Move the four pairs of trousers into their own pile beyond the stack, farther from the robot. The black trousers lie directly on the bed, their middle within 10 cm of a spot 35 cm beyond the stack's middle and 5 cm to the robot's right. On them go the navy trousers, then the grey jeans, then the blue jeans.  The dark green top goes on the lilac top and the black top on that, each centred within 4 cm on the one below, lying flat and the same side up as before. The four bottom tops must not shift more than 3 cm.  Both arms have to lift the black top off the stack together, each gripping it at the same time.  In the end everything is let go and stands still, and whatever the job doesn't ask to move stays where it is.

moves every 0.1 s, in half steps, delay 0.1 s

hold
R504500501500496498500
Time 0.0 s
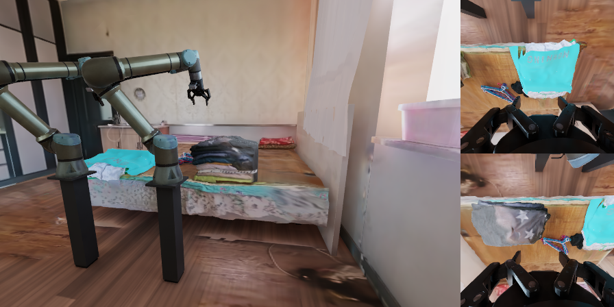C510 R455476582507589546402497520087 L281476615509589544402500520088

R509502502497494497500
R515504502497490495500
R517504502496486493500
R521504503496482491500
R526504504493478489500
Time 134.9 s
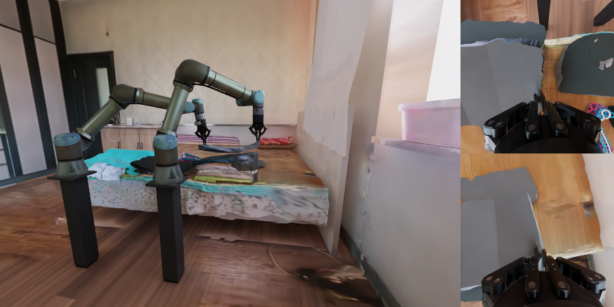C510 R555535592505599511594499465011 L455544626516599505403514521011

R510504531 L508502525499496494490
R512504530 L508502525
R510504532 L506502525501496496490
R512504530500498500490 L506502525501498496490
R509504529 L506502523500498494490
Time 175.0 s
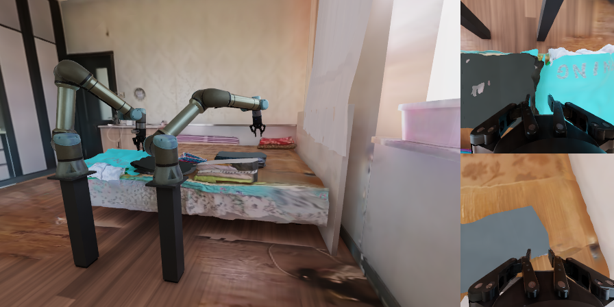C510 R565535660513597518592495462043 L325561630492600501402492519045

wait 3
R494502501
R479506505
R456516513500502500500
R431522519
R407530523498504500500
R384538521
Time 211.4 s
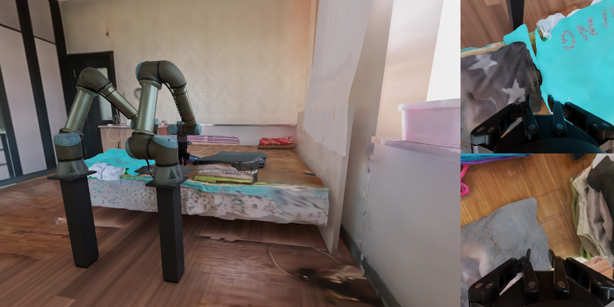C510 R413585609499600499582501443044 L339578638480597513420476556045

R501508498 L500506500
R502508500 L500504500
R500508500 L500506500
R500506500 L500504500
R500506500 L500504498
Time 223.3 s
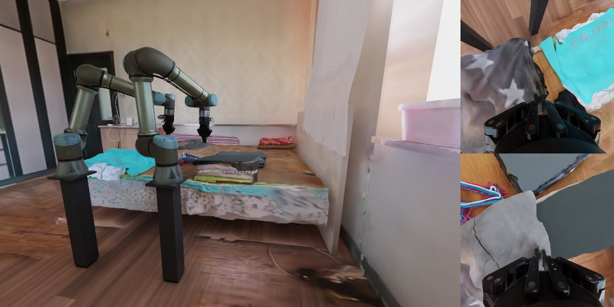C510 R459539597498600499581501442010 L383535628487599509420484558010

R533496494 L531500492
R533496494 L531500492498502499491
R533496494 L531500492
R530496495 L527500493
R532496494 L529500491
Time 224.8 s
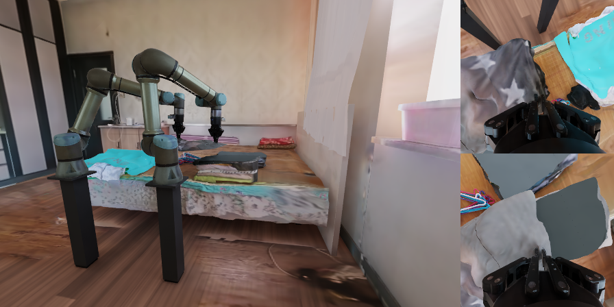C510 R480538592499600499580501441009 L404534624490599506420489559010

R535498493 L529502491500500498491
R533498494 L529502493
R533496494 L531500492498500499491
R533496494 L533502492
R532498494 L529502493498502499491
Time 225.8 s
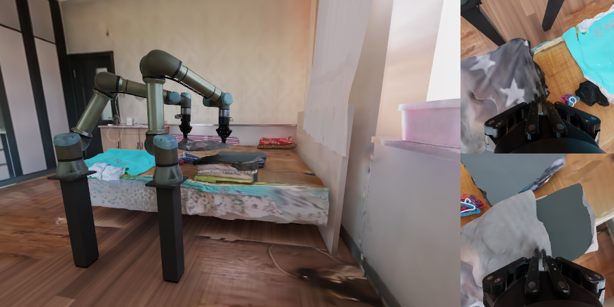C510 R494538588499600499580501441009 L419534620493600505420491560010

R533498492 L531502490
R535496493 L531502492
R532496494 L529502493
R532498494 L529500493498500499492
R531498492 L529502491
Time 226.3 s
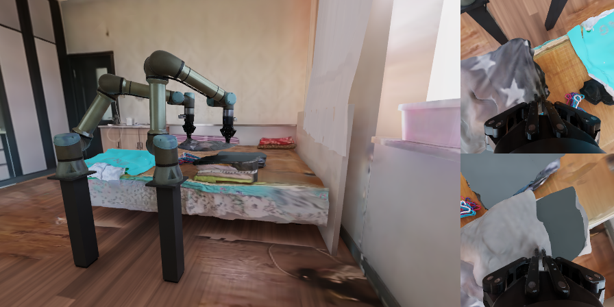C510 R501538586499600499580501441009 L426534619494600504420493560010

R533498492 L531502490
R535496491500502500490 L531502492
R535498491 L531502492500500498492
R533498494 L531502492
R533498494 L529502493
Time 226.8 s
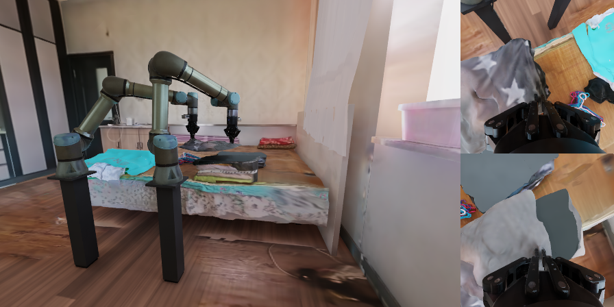C510 R508538584498600499580501440009 L433534617495600503420494560010

R532496494 L527502493498500499492
R531498492 L527502491
R531498492 L529504491
R535500493 L531504492
R535498493 L531504492498502499492
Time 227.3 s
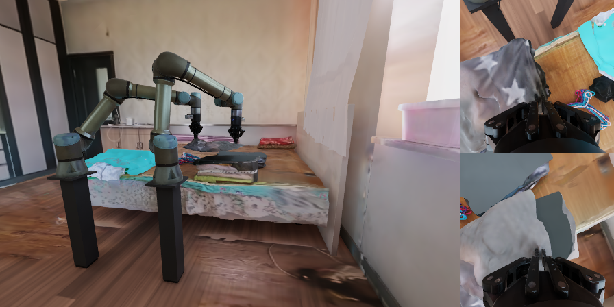C510 R515538583498600499580501440009 L440535615496600502420496560010

R535500493 L531504492
R533498492 L531504490
R533498492 L531504490
R531498492 L527502491
R529504493 L527508493
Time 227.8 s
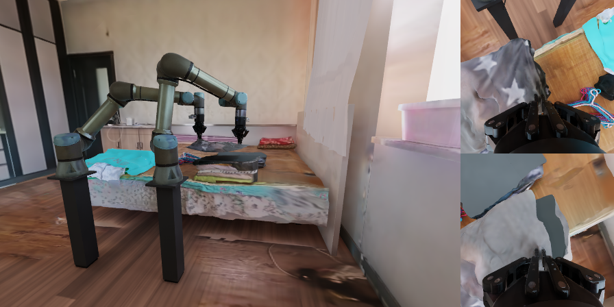C510 R522539581498600499580501440009 L447535614497600501421497561009

R530510495 L525516494498500499492
R530514495 L527520493
R532514494 L527520493
R531514492 L527518493
R531514492 L525520492
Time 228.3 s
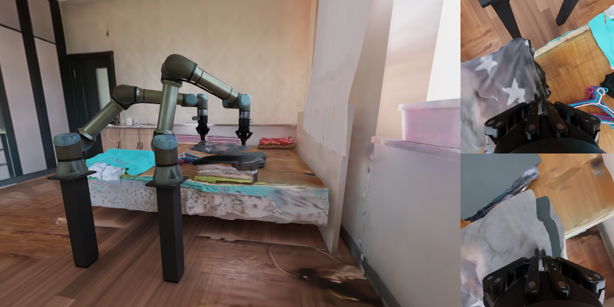C510 R529542579498600499580501440009 L453538612498600500421498561009

R529514493 L525518492500500498492
R526512496 L521516495
R518514498 L514518497
R512516499 L506522499
R508520498 L500524498
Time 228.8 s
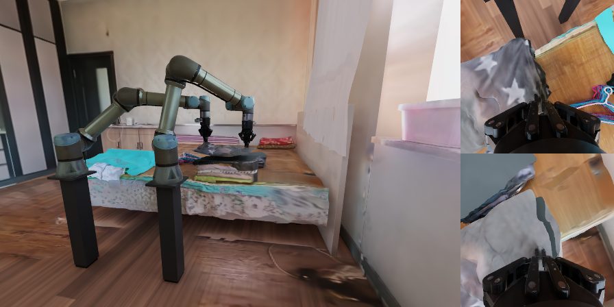C510 R533546579498600500580501440009 L458542611500600500420499561009

R508518498 L500524498
R508516498 L500522498
R508514498 L500522500
R506514499 L498520500
R506512499 L498518500
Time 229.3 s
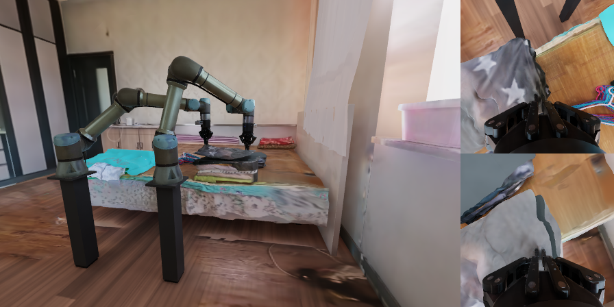C510 R534550578498600499580501440009 L459546611500600500421500561009

R506510499 L496516501
R506508499 L496516501
R506508499 L496514501
R506508499 L498514500
R505506497 L496514501
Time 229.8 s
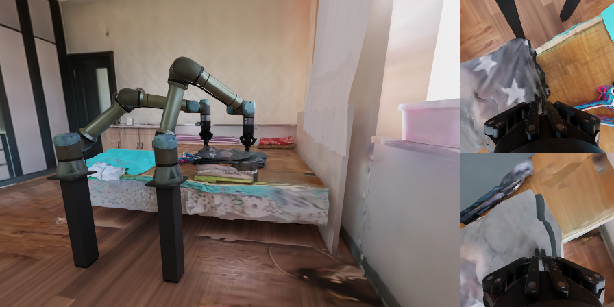C510 R534552578498600500580501440009 L459548611500600500421500561009

R505504497 L496512499
R505504497 L496510499
R506506499 L496510501
R506504499 L496510501
R506504499 L496512501
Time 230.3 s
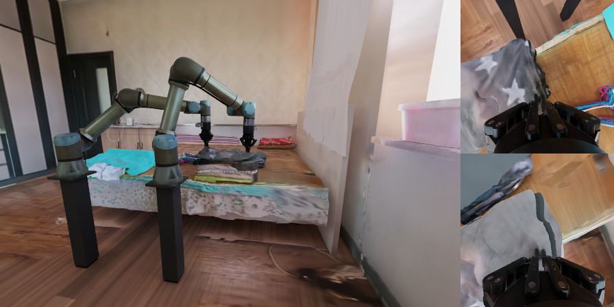C510 R535554578498600500580501440009 L459550611500600500421500561009

R506504499 L496510501
R504504499500502498490 L496510501
R504504499 L496510501
R504504499 L496512501
R504504499 L496512501
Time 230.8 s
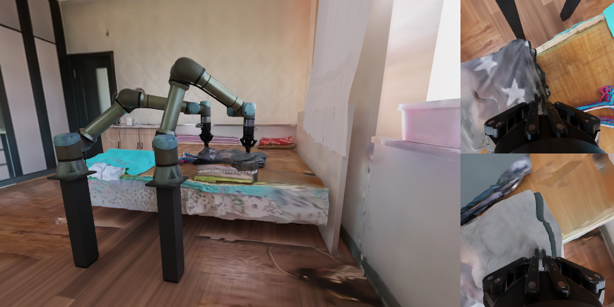C510 R535555578499600499580501439009 L459551611500600500421500561009

R504504499 L496512501
R504504499 L496510501
R504502499 L496508501
L496506501
L496506501
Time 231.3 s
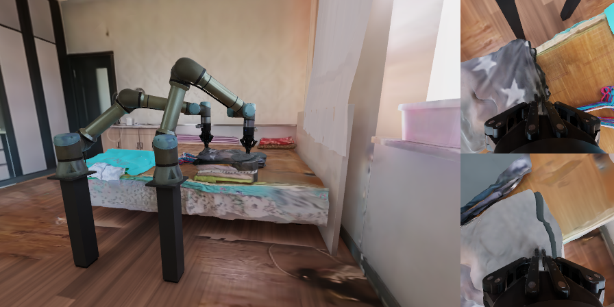C510 R535555578499600499580501439009 L459552611500600500421500561010

L496506501
L496504501
L496504501
L496504501
L496504501
R501496498500500500516 L498500500498500500518
R501494498500500500516 L498496500498500500518
R502456500500500500529 L499458502498500500530
R502416501500500500519 L500422500500500500519
R504390501500500498519 L502392500500500500517
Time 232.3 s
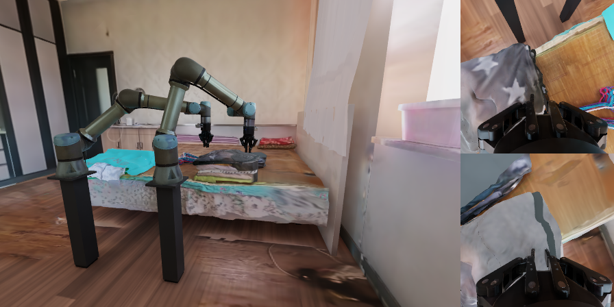C510 R535549578498600499580501439036 L458547611499600499420499561038

R502392501500500498507 L501388498500500498507
R502394501501500498505 L501390498500502498505
R500392502 L500392498
R500432502 L500428500
R500468502 L500472500
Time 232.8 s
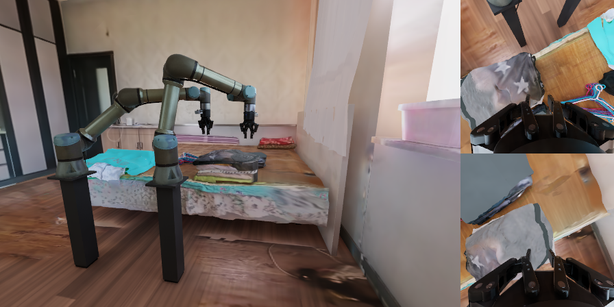C510 R536526577499600499580501440043 L458523611499600499421500561045

hold
hold
hold
hold
hold
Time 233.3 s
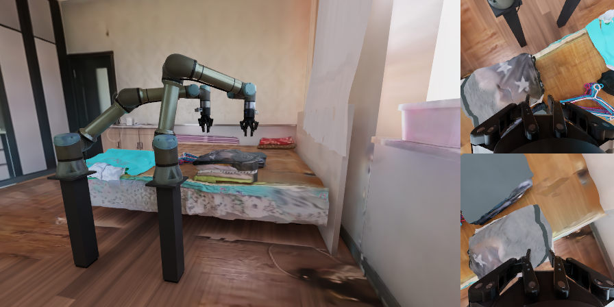C510 R536526578499600499580501440043 L458523611499600499421500561045

hold
hold
hold
hold
hold
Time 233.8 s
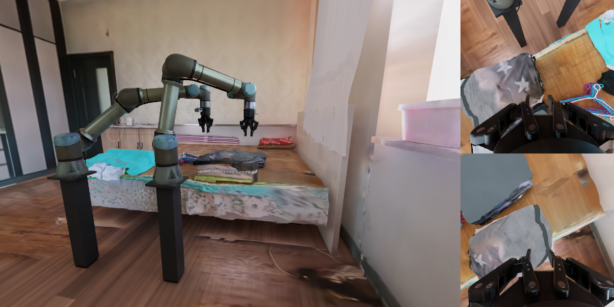C510 R536526578499600499580501439043 L458523611499600499421500561045

hold
hold
hold
hold
hold
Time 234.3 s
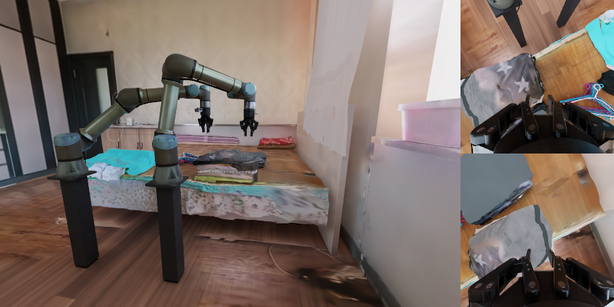C510 R536526578499600499580501439043 L458523611499600499421500561045

done
